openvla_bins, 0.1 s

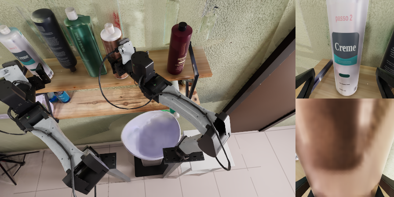R -132 -187 656, -65 -64 41, 76 -57 32, 73. L -471 -111 618, -35 -79 50, 93 -32 16, 98. Camera 884, -2 -51 -86

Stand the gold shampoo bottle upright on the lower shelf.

128 127 124 129 127 129 84 128 128 128 128 128 128 254
